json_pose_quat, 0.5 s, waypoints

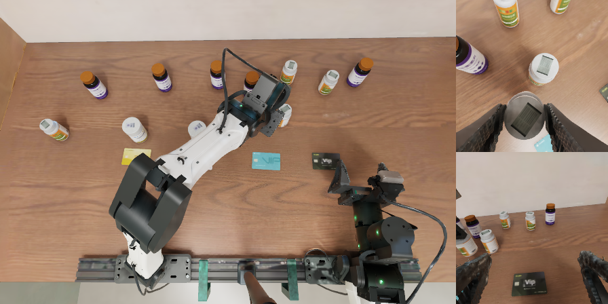R 237 -267 172, 99 -8 -14, -9 -99 -8, 94. L 409 -59 114, 46 -34 -82, -60 -80 0, 39. Camera 63 39 788, 33 2 -94, 0 -100 -2
{"right": {"position": [0.237, -0.267, 0.172], "rotation": [0.002, 0.752, -0.060, 0.657], "gripper": 0.094}, "left": {"position": [0.409, -0.059, 0.114], "rotation": [0.094, 0.904, -0.303, 0.287], "gripper": 0.039}}

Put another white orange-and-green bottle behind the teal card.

{"left": {"position": [0.402, -0.062, 0.085], "rotation": [0.090, 0.907, -0.309, 0.271], "gripper": 0.000}}
